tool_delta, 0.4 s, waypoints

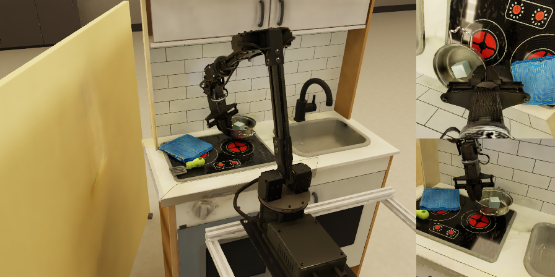R 44 477 899, 18 98 10, -81 21 -55, 6. Camera 528, 0 49 87, 100 0 0

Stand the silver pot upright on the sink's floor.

R544382523500507551494
